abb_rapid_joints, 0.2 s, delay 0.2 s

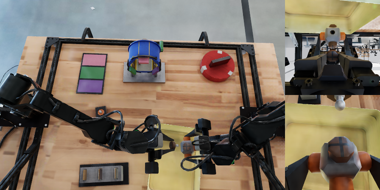R joints 35 77 33 -7 22 25, -127 -162 95, -2 69 -73, 100 2 0, 76. L joints -18 116 75 14 -19 -9, -130 -92 152, 3 -89 -45, 100 3 0, 24. Camera -232 -10 863, 37 3 -93, 4 -100 -1
T_ROB_R: MoveAbsJ [34.6,76.6,32.5,-7.3,22.3,25.1], vmax, fine, tool0;
T_ROB_R: g_MoveTo 75.8;
T_ROB_L: MoveAbsJ [-18.3,116.0,74.8,13.7,-18.7,-8.6], vmax, fine, tool0;
T_ROB_L: g_MoveTo 24.3;

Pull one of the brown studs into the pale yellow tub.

T_ROB_R: MoveAbsJ [34.5,77.3,33.0,-7.8,22.0,25.2], vmax, fine, tool0;
T_ROB_R: g_MoveTo 35.3;
T_ROB_L: g_MoveTo 0.0;
